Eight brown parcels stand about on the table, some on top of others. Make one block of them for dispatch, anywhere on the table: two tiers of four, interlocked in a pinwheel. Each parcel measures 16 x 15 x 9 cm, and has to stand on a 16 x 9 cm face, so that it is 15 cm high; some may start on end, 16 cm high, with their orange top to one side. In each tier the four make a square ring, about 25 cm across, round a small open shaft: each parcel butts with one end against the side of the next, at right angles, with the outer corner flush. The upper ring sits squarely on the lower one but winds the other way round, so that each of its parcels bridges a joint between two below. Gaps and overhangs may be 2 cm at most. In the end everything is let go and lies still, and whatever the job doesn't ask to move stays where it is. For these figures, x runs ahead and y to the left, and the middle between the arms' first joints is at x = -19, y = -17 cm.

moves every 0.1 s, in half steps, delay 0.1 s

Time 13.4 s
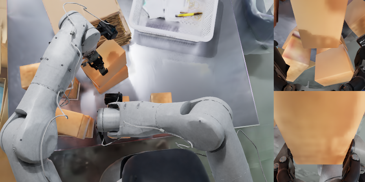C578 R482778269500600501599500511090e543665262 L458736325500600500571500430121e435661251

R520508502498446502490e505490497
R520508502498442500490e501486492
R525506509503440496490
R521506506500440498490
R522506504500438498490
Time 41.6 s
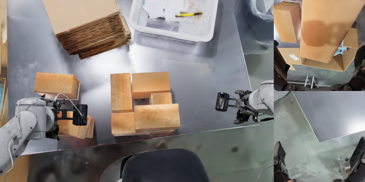C578 R601772289491600502522500598120e635667226 L428737273500599512502512401120e385672200

hold
hold
L498520500
L498540502
L501558496
L501564494
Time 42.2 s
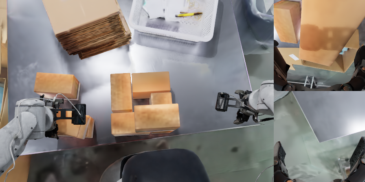C578 R601772289491600502522500598120e635667226 L428742274500599514502514401120e384674200

L503550492
L503532492
L501514494494482499500
L501506494488462498500
L496500497482442497492e520458532
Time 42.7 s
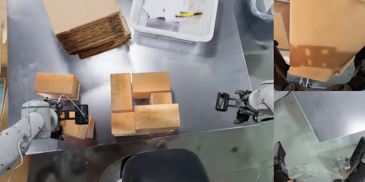C578 R601772289491600502522500598120e635667226 L429750273500599510512510401120e384675203

L494502497480428496492e522458533
L492502499488442498493
L494504499496460499500
L497506495498480502500
L499506496
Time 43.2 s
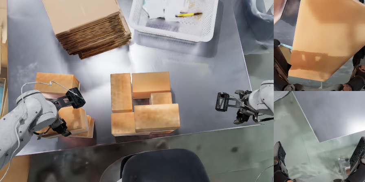C578 R601772289491600502522500598120e635667226 L428750273500600501557501418115e387669208

L499504496
L499504496
L499504496
L499504496
L499504496
L499502496
L499502496498526500500
L497502495500554500500
L500502498500554498493
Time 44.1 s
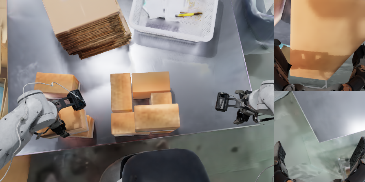C578 R601772289491600502522500598120e635667226 L427751272499600500545500411114e387669208

L502500500500544498493
L501498504502524498460
L500500500500500500460
L500500500500500500472
L500500502500504500475
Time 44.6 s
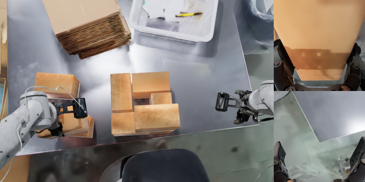C578 R601772289491600502522500598120e635667226 L427751272500600500522500402092e387670207

L500498500500502500475
L500498500500500500476
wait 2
L500496500
L500488500
L500482502
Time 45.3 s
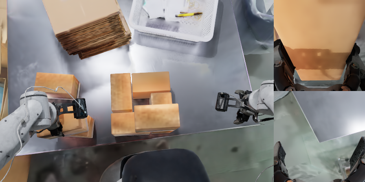C578 R601772289491600502522500598120e635667226 L427751271500600499521498402091e387669207

L501466504e510472492
L501450506e512462488
L498448510
L496458509
L499476508
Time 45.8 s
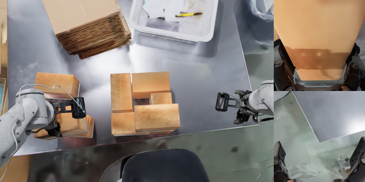C578 R601772289491600502522500598120e635667226 L428742271501600498521498402090e389664205

L499488508e505488495
L499492506e505490497
L499492506
L499494506
L499494506
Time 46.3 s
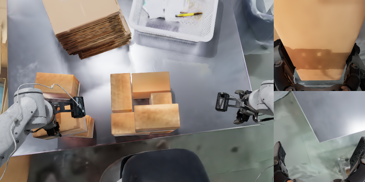C578 R601772289491600502522500598120e635667226 L427741271500600499521499402090e390663205

L499494506
L499496504
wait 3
L523500520500496500490
L545502541500492500490
L570506564500476500490
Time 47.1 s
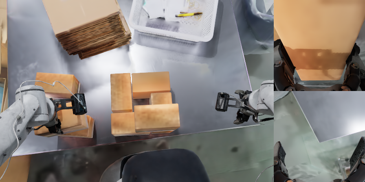C578 R601772289491600502522500598120e635667226 L432740276501600500524500403090e394660212

L581510578500460500490
L590510586500452502490
L590512588500446502490
L594512584500442500490
L599510581500440500490
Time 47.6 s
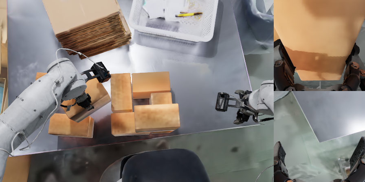C578 R601772289491600502522500598120e635667226 L455742297501600501566500425089e415653234

L605510572500440500490
L610510565500442500490
L617508548498446500490
L623508539500448500490
L627506526500452500490
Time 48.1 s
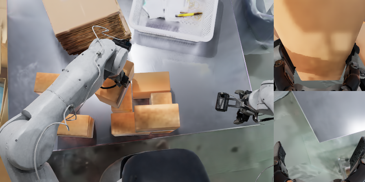C578 R601772289491600502522500598120e635667226 L484744312500600501595500470089e440658250

L630506514500456500490
L630506502500462500490e590540521
L627504493500466500490e589542514
L612510486498476498490
L596518485498486498490
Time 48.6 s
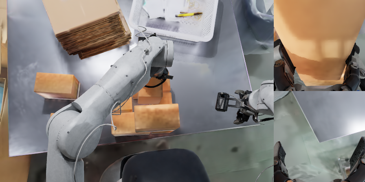C578 R601772289491600502522500598120e635667226 L517745312500600501600500503089e462667256

L553530487500494500490
L523536486
L501524492
L499510494
hold
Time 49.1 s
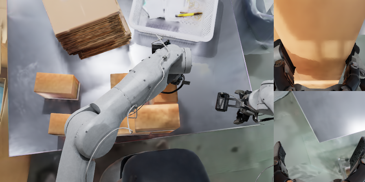C578 R601772289491600502522500598120e635667226 L525750309500600501600500505089e469671256

hold
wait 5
L500500500500498500516
L500500500500498500516
L500476500500500500512
L498452500
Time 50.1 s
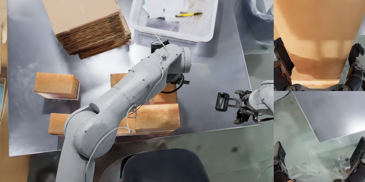C578 R601772289491600502522500598120e635667226 L524749309500600500600500506104e468669255

L487434504
L475430505
L434450506502500500516
L401474506500500500516
L377500504498500500510e411460488
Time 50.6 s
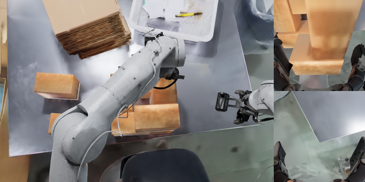C578 R601772289491600502522500598120e635667226 L515736310501600501600499506114e462662253

L369520502e409470485
L361534503499520504500
L367542504499540504500
L371548503497548506500
L371552503497554506500
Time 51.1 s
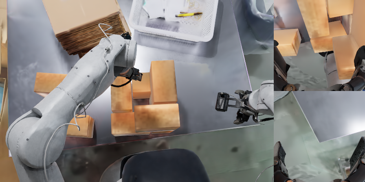C578 R601772289491600502522500598120e635667226 L482741312500600502599500484120e439657250

L371556503497558508500
L373556503497558508500
L375556503499558508500e433532488
L375556503501560506500e428536485
L382558501502558502500
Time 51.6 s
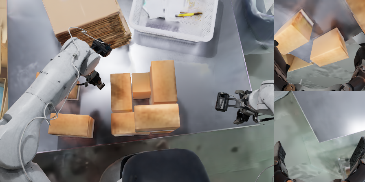C578 R601772289491600502522500598120e635667226 L449754316494600504574507433120e423662247

L378558502504554503500
L374558501504548503500
L376556500502544500500
L384552501502536500500e440560473
L390550502502530498500e447564476
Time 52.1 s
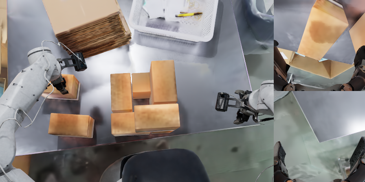C578 R601772289491600502522500598120e635667226 L414768318494599512529513405120e407672240

L420542504503520496500
L437532501500512498500
L471516501500506498500
L492508499
L504502501
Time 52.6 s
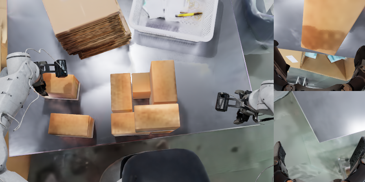C578 R601772289491600502522500598120e635667226 L401774319498599514519514403120e400680237

hold
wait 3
L500524500
L500544500
L498556498
L498558500
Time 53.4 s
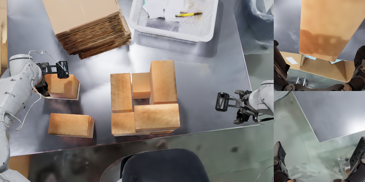C578 R601772289491600502522500598120e635667226 L402781319498599514519514403120e401683239

L498544500
L498530498e514504515
L498512500494482499500e523498520
L492502497488466500500
L492498490484444497492
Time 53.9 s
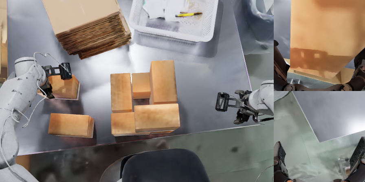C578 R601772289491600502522500598120e635667226 L403787319499600509532509406120e404686243

L494502479481426492492
L496502477489420496494
L498504477496422501500
L502504480498446500500
L503502486498468500500e483508485
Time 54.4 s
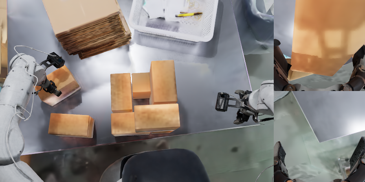C578 R601772289491600502522500598120e635667226 L403787314500600501583500445115e406687244

L501500492500484500500e488510490
L504502499
hold
hold
hold
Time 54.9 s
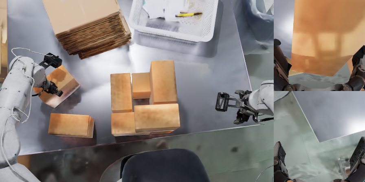C578 R601772289491600502522500598120e635667226 L403787313500600501587501451114e404687243

L499500496500522500507
L499500494500546500507
L495498493500544500505
L492498497500536500500
L494498499500518502460
L494498499500502502460
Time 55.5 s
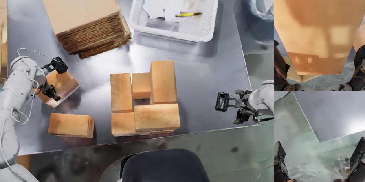C578 R601772289491600502522500598120e635667226 L403788312501600501567500426114e404687242

L496496499500500500460
L498498500500500500474
L498482500500500500477
L498466500500500500478
L497430506502500500478
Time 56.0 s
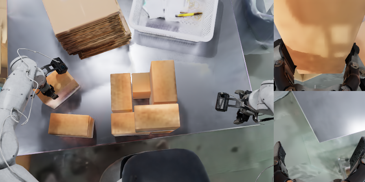C578 R601772289491600502522500598120e635667226 L403785311500600499566499425089e403685241

L497402508e480468474
L498404510e480474474
L504418513
L504452511
L500478510
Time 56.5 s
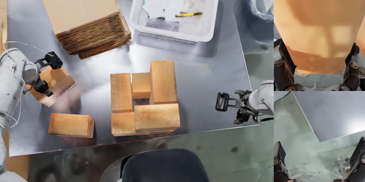C578 R601772289491600502522500598120e635667226 L403767311500600500566500425089e400679237

L499492504
L499492504
L499492504
L499496504
hold
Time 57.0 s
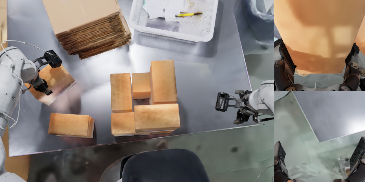C578 R601772289491600502522500598120e635667226 L403767312500600501566500425089e401678237

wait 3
L524482504500506500490
L549464509500510500490
L587442516500520498490
L602430519500528500490
L612428519502534500490
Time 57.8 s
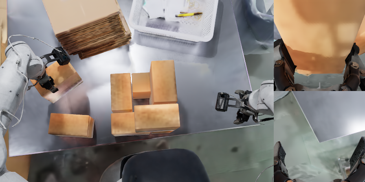C578 R601772289491600502522500598120e635667226 L416756314500600500557500418089e405674239

L617430517502536500490
L622444512500536498490
L626456509500538498490
L630478502500538500490
L633492498502536500490
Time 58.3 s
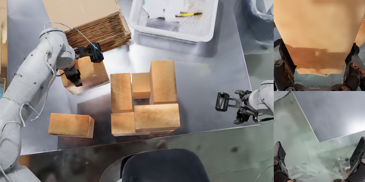C578 R601772289491600502522500598120e635667226 L448744317502600501528500404089e417667246

L635502496500532500490
L633506498498530500490
L616514499500520500490
L598520500500512500490
L559532501500506500490
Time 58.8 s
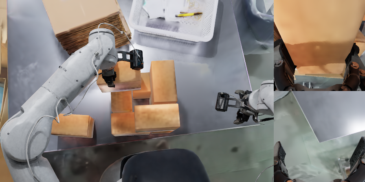C578 R601772289491600502522500598120e635667226 L479745317502600501506501400089e431667253

L533540500
L508528499
L502512498
hold
hold
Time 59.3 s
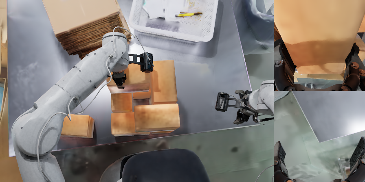C578 R601772289491600502522500598120e635667226 L483750317502600501506501400089e436670255

hold
hold
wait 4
L500500500500500502516
L500498500500500500516
L500474498500500500512
